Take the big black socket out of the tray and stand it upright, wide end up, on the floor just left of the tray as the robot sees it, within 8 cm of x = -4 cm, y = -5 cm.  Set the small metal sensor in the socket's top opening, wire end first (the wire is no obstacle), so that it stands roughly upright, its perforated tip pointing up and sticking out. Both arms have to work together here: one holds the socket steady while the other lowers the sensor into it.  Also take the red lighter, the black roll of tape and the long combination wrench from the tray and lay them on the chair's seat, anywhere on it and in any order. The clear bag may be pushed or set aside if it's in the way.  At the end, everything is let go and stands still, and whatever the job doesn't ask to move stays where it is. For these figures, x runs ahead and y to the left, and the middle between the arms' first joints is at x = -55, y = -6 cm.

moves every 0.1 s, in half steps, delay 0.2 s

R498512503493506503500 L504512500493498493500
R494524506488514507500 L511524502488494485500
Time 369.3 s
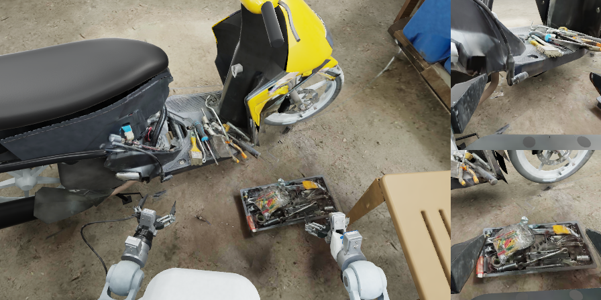C561 R581765340486557581599500517101e603723190 L446766351519525595598504479102e413743192

R485538512481522514491e526508548 L519536508481488474490
R480550516474528519491e560482572 L523554508472486465490e515526529
R484562518467530514486 L527560510467484462485e511530538
R481568519465534518490 L530566510466484461490
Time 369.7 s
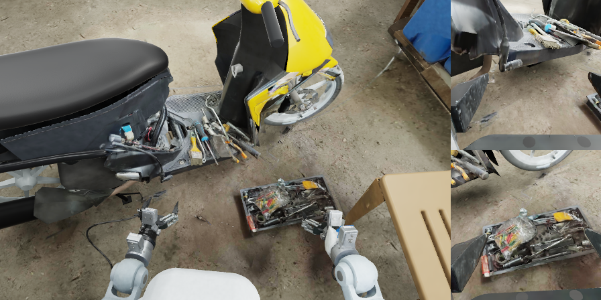C561 R579772342493567574599511500094e606727199 L449774352518536592598483488094e419747195

R479568522466536519486e505544606 L536566511464482460486
R481566526466536519491e486554606 L529568514462478463490e563540550
R481568526465536520487 L527566517461476465485e561538561
R483566527467536522491 L531570515460478469490
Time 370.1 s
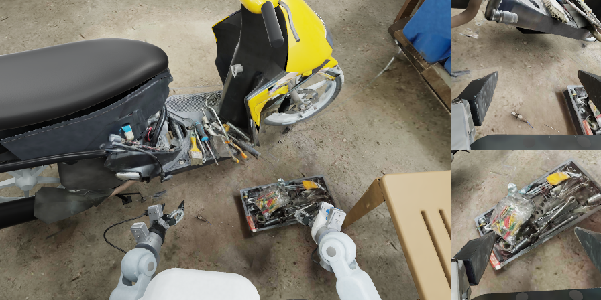C561 R575787345500584554593520469079e609732219 L456789353519555581589455510078e430754203

R484568525467538522486e475530601 L529572518458476473485
R486568525465540520490e484512602 L524574518454474475490e511532593
R490570522465538518486 L523574520454474480485e495528604
R485572523464538519491 L523574520453476484490
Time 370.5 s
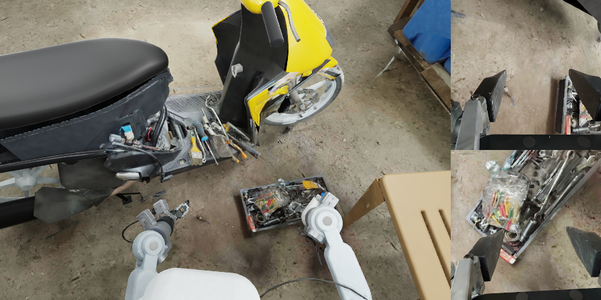C561 R571801349497595531576522439063e602742239 L461805355519575563573446542061e441761219

R484574521463538521487e471504593 L521574519450476489485
R486574522463540521491e479490591 L517574521451474492490e502508625
R494580517465538518487 L516576523451476495487e497500627
R484586514467534517491 L512580515450478496492
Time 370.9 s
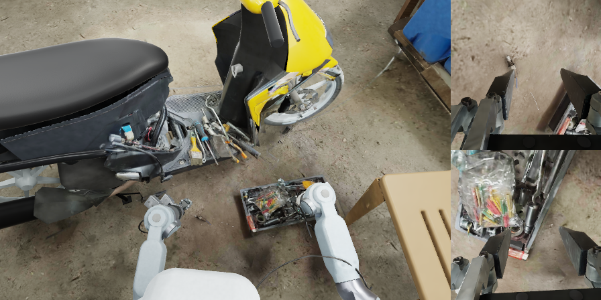C561 R567815353487599508553513416048e595744257 L466820358518591537556460572045e443764241

R482588505472528513491e469492563 L514582511453480498491
R483584504479522510495e479486555 L516586505457482501495e499478609
R492576497486512503500 L513580499466488502500e487478589
R487568494492506502500 L507574493472492503500
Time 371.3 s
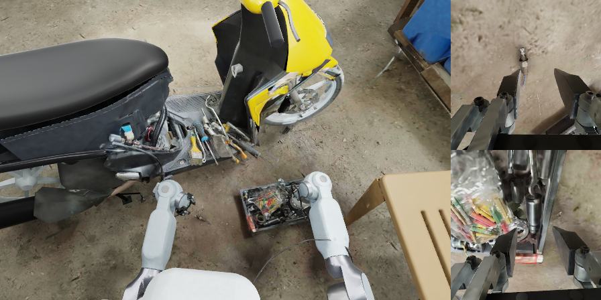C561 R563831356477597493534502406037e588744270 L469836360516598508543486589034e444762263

R489548495 L505556492479494503500
R496534495 L506538494486496503500
R500500500 L500500500500500500500
R500500500 L500500500500500500500
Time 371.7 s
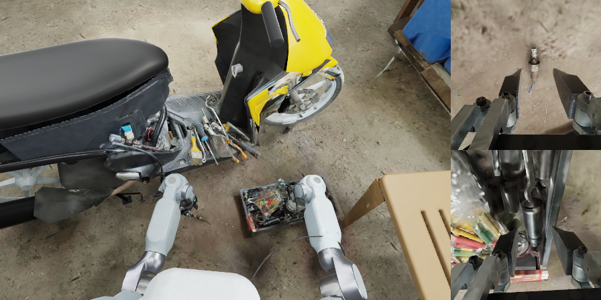C561 R561842355476597491532499405036e584744274 L470845359515599496540498592034e443760272

R501502503 L500502504
R503504499 L499496502
L501494503
hold
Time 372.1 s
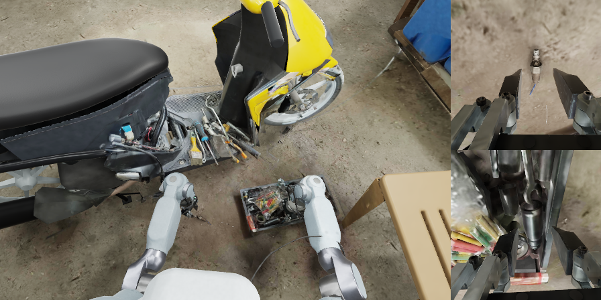C561 R561842355476597490532499405036e584744274 L469844359514599496540498592034e443759273

hold
R497506501 L504506500501500503500
R494512501500496500500 L507512500500502504500
R493514500 L510516499500502504500e478496512
R493512500500496500500 L509518501501502506500e469494515
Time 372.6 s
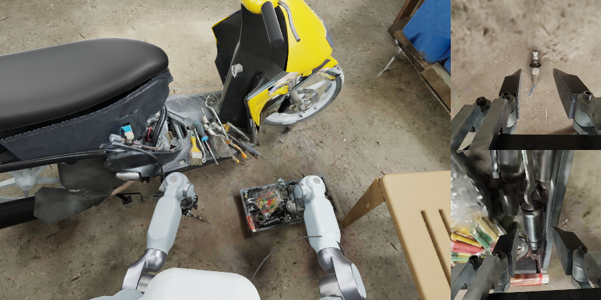C561 R560843355476597490533499406036e584744275 L471846359513599496540498592034e442759274

R496512500e509490508 L500520500499504509500
R494514501500496500500e511488509 L507518497498504506500
R504514498 L507518500501502506500
R502514497 L508520498501502506500e475492517
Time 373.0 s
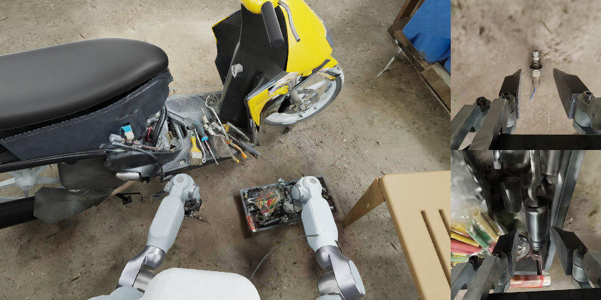C561 R558846355476596490536499407036e583743276 L471849359508600496541500591034e439758277

R498514499 L507520497e467490522
R497514498 L493520500
R498508499 L498512499
R498508499e508492505 L501510498e479492517
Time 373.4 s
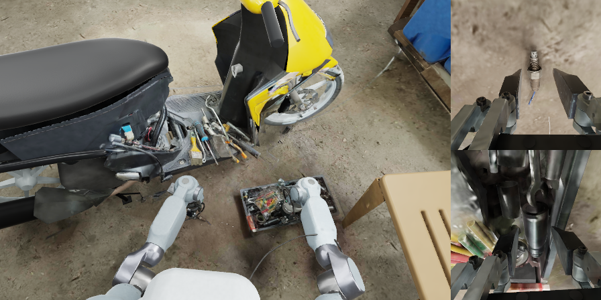C561 R558848355476597490536499407036e583743277 L472852359506600496542501591034e436757279

R498510499e507492507 L503512502e473488520
R506510499 L492514502
R504510500 L498514499
R500510500 L500514500
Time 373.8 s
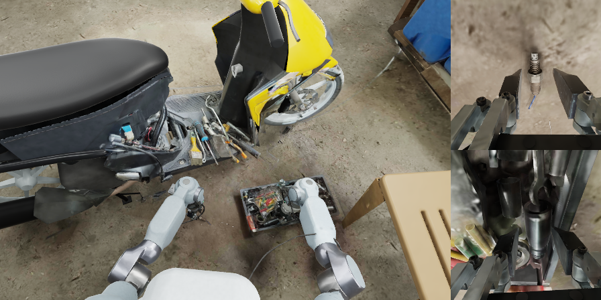C561 R558850355476596490536499407036e583742279 L473855359506600496542501591034e433756281

R498510499 L503512499e481490519
R498508499500500500465 L501506498500500500467e479490517
R498504499500500500465 L491502503501502503467
R497498501502500501473 L499502502499500502478
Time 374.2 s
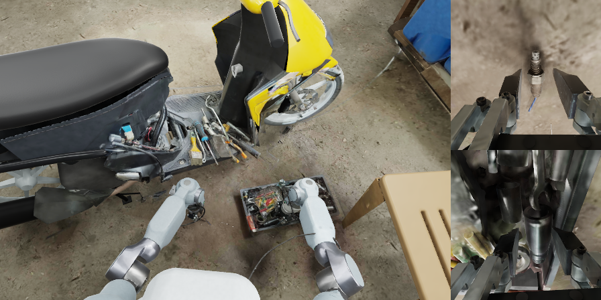C561 R558851355476597489536499407028e582742279 L473857358507600496542501591022e432755282

R499496502502502501473 L502500501500500500490
R501496503500502500473 L500500500500500500490
R501496503 L500500500500500500490
R501496503
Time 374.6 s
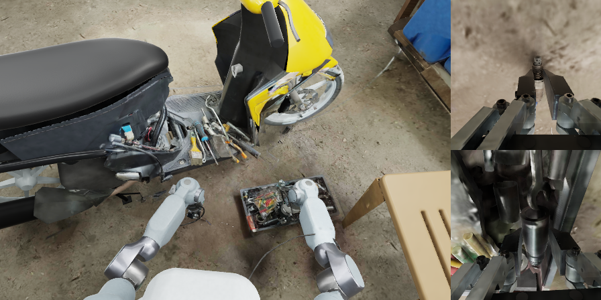C561 R558851355476597490536499407028e583742278 L473857359506600496542501591011e431754283

hold
R498498503
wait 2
R500496504
R500496504
R499498502
hold
R493494500 L505484496504506498490
R486490500 L512470493509512494490
R487486501507500490490 L518460490517522489490
R488482504511500479490 L518456490522528488490e427502462
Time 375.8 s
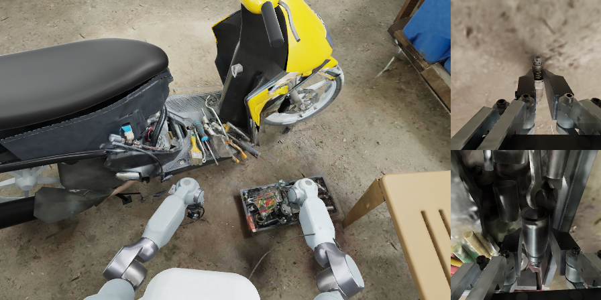C561 R557850354479597490535498406028e583743277 L474853358509600500547496588011e425755280

R486478503513496473490 L516458494528534487490e416496460
R487476501514496471490 L512460496532540487490
R487462501515498469490 L514464493535542487490
R486448500515498467490e517492496 L513466494538542486490
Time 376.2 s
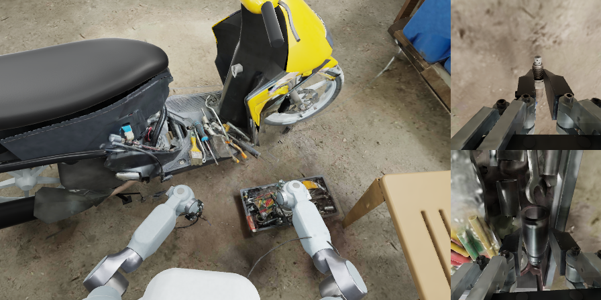C561 R557848355497600497535498406028e586743273 L476846358518597514564477574011e413755273

R482432505524478478490e546480480 L513466492539542487490
R482422510535456487490 L511468490538542489490
R478420507541446488490 L514468490540540493490
R461422505543440489490 L513470492542538494490
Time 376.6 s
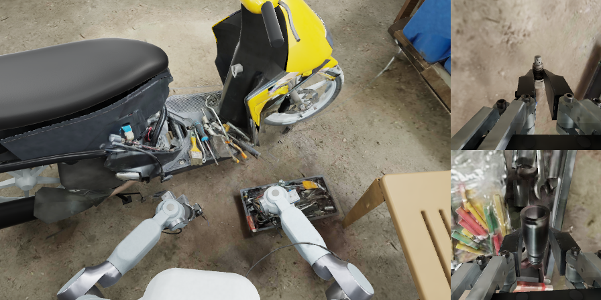C561 R556835357514598516547508412028e592741268 L478839359535588533578453541011e399751264

R442438505543438489490 L516472486544536495490
R435454505544438488490 L512474489544534498490
R415482502541440488490 L514474485546534499490
R412498503541442488490 L514474490548532500490e476486475
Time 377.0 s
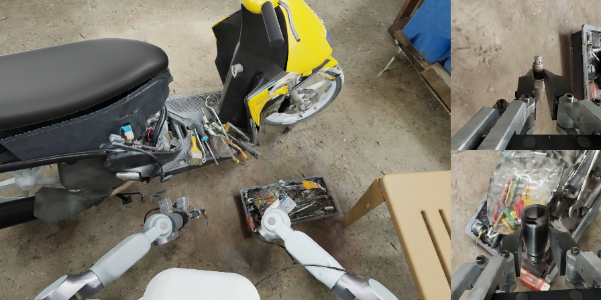C561 R547822360508585553581525447028e604736259 L480832359548572550583444501011e388746258

R407510504541442488490e496512476 L512482489548526503490e489496474
R410518506540442486490e488518482 L511488490548522503490
R406524506539442487490 L509492489551520507490
R406522508541442488490 L508496491551518509490
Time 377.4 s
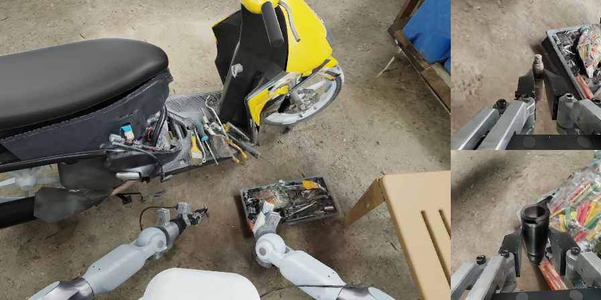C561 R527821363486563576596526496028e605737255 L484825359559550563579451464011e385744254

R413522513542444487490 L514498490549516508490
R414522518543444485490 L513500492549514508490
R427554517538452486490 L512504496543512507490
R444588516531460489490e410552532 L512506500539510506490
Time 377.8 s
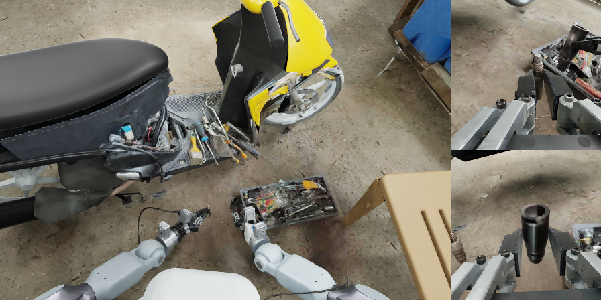C561 R506823365455540580589511545028e597742259 L487822358565527571576476439011e388747254

R478604507515480491490e410554513 L518506516532506506490e547530502
R515602507 L524510525521504504490e552532505
R521570504 L526506534515500503490
R512542503 L524508537512500503490
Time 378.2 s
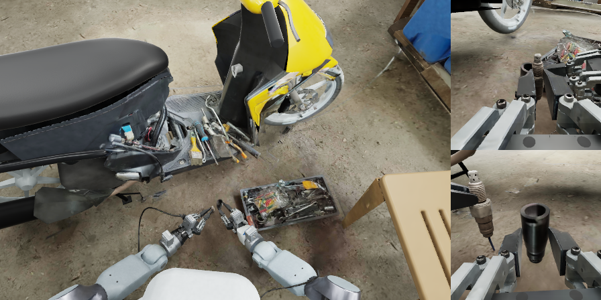C561 R497840367442531575579500561028e583749264 L492822360569512571572494431011e396752255

R507522504 L527510536511500502490
R503516502 L527514532508500503490
R503508502e487510487 L516522520e546518506
Re491510485 L505524510e540516497
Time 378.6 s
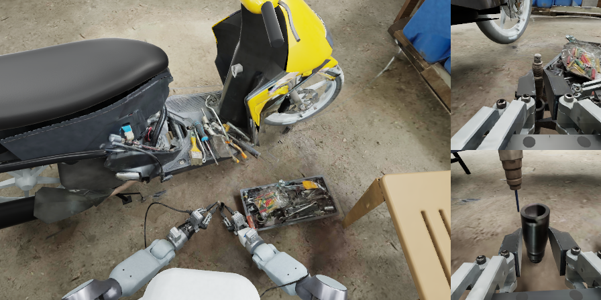C561 R498847367443532576580500560028e577752265 L498824367569508572572501431011e405756259

R503498502 L494518506
L496508500
hold
hold
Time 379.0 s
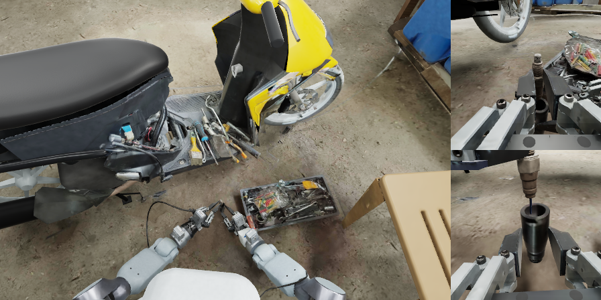C561 R498847367443532576580500560028e576753263 L498827368569508572572501431011e410758259

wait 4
L502506501
L503512502
L503510502
L503510502
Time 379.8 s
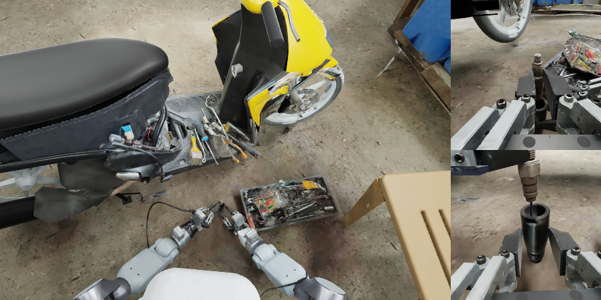C561 R498847367443532576580500560028e576753263 L499828368569508572572501431011e411758259

L503512502e523508498
L504510500e522508495
L496512502
L497516501
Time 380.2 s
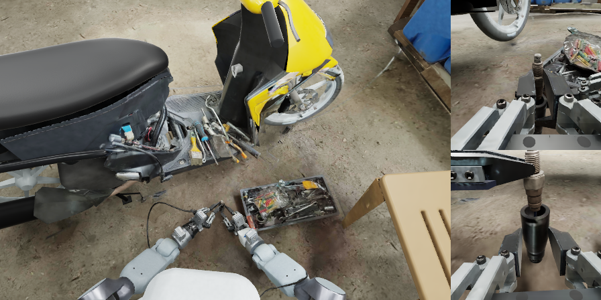C561 R498847367443532576580500560028e576753263 L499830368569508572572501431011e414759260

L500512500
L501508503
L501512503
L502510501
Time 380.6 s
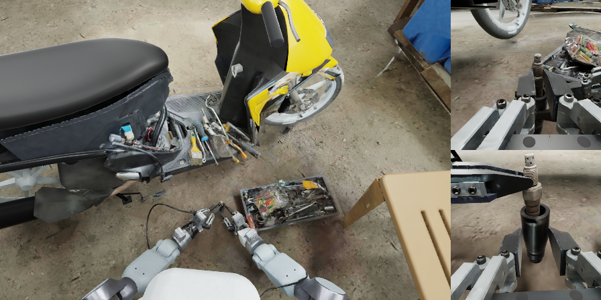C561 R498847367443532576580500560028e576753263 L499832368569508572572501431011e416760260

L501510503
L502510501e521506501
L502508501e522506500
L496508502
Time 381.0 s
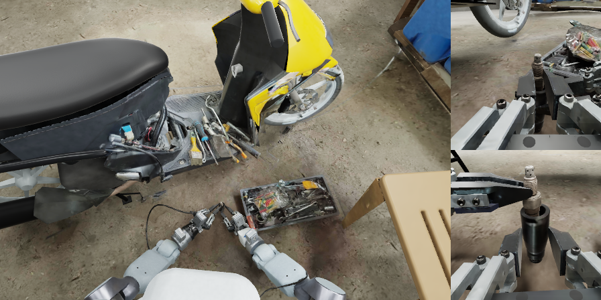C561 R498847367443532576580500560028e576753263 L499834368569508572572501430011e419760261

L497508501
hold
hold
hold
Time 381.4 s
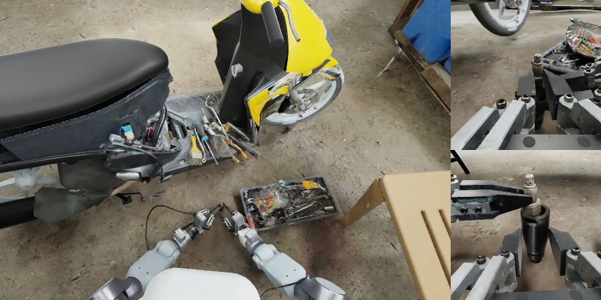C561 R498847367443532576580500560028e576753263 L499835368569508572572501431011e421761261

hold
L502498501503500499524
L500498500503500499524
L500502500500500500519
L500502500499500502506
hold
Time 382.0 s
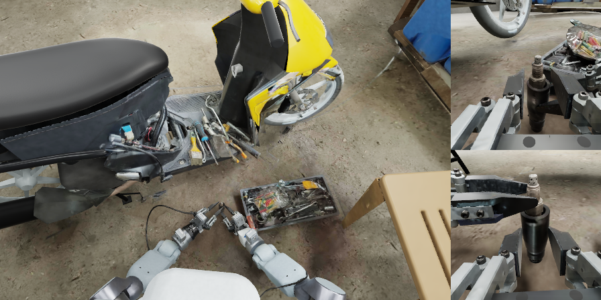C561 R498847367443532576580500560028e576753263 L499835368569507572572502431033e421761261

hold
L498504496
L483496479
L466488464
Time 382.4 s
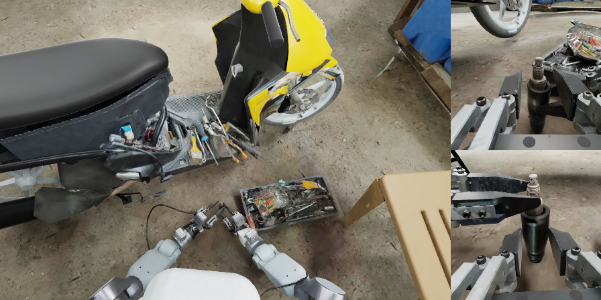C561 R498847367443532576580500560028e576753263 L499835369569507572572502431034e419760259

R500502500 L442464453
R500506500 L426438452
R499504502500500500525 L427422465
R497502501499500502525 L443420475e433470435
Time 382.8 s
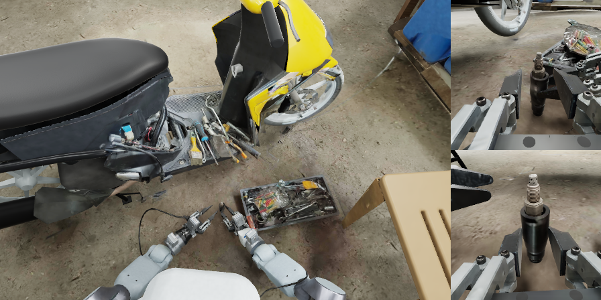C561 R499847367443532576580500560028e576753263 L487829361568509572573502431034e408758251

R498502499500500500522e495506490 L462436485e463480447
R500502500500500500507e493506488 L470456490
R501506498 L487478494
R499506497 L498492496
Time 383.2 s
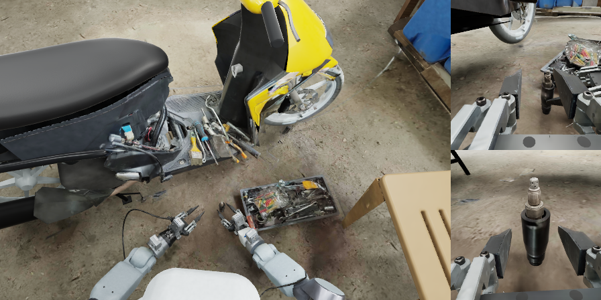C561 R498847367443531576580500560052e575754262 L477817357569508572572502431034e396753241

R499506497 L502498497
R499506497
R499506497
R499504497
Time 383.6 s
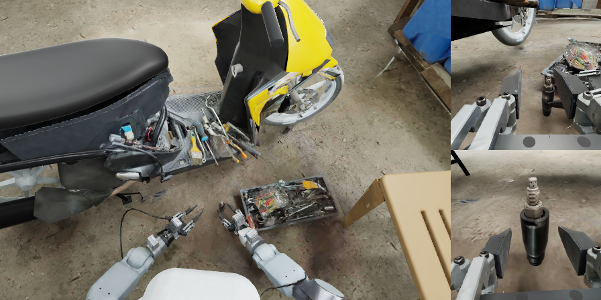C561 R499847368443531576580500560052e575754262 L477816357569507572572502431034e395752240

R499504497
R499504497
R499504497
R499504497
R499504497
R499504497
R499504497
R499504497
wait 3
R514492478
R528482461
R540460450480506490500
R520462465479506489500
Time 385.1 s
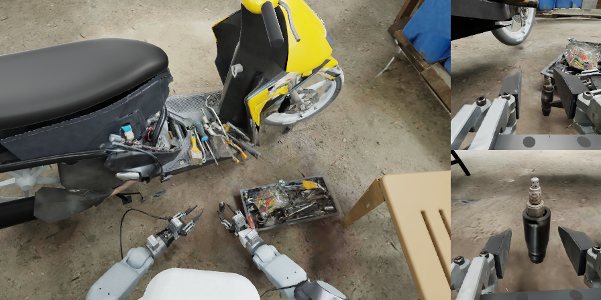C561 R504846362445536576581500558052e582751258 L477816357569508572572502431034e395752240

R504422464475506491500
R516422458454514480495
R532406466445516471495e564452486
R529408478445516474494e528472511
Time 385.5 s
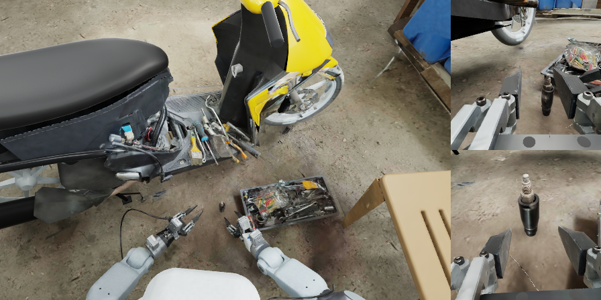C561 R513838353461565565587503549050e597744254 L477816357569508572572502431034e395752240

R553428477442518472500
R575458484445518471495
R575478491446518472500
R578528498457512470500e503384664
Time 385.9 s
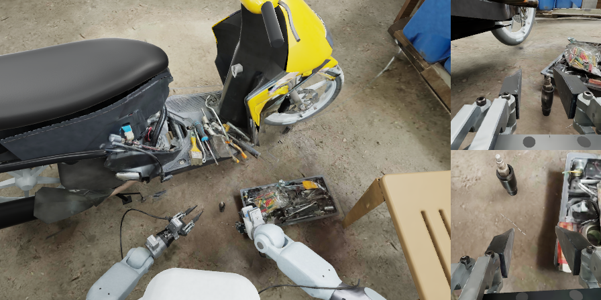C561 R521828347479590538593506536045e602735262 L477816357569508572572502431034e395752240

R577564510466508471500e473422630
R549564520485504483500
R519552515496502495500
R508528505
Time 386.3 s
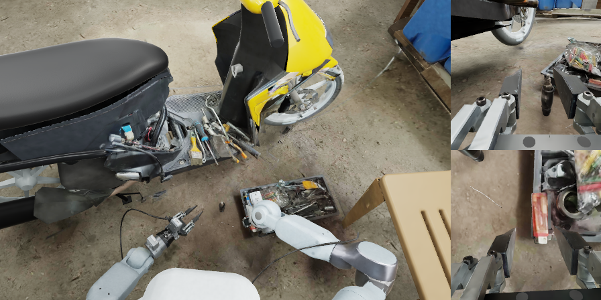C561 R531836347495599516595500530043e601722284 L477816357569508572572502431034e395752240

R504512498e496488514
Re499486513
hold
hold
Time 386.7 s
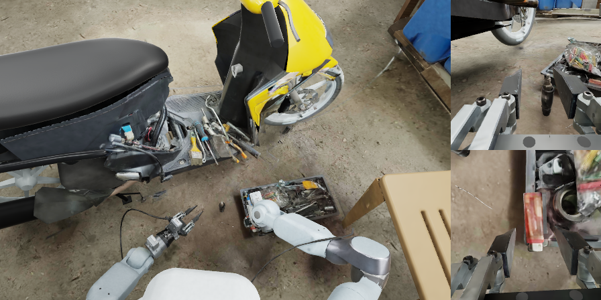C561 R532840347496599516596499530043e599722286 L477816357569508572572502431034e395752240

hold
R500506500
R498510499500498500500
R499512497e495480523
R500514496e493474529
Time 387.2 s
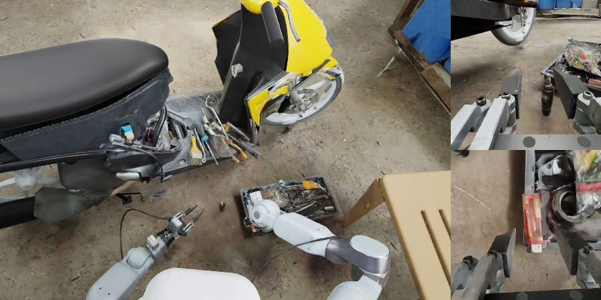C561 R531841347495599516595500530043e598720288 L477816357569508572572502431034e395752240

R506512502501496498500
R503510502
R502512501
R499514502e485480526
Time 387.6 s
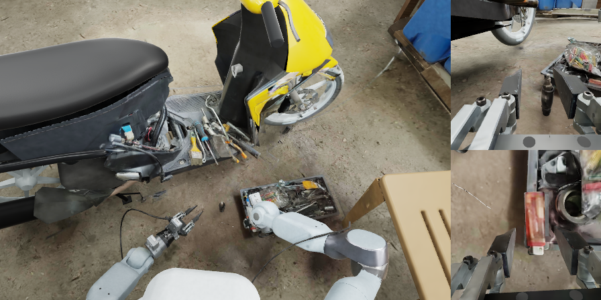C561 R532843347495599516595499531043e597717292 L477816357569508572572502431034e395752240

R501514498e485474531
R507510504
R504512505
R501512503
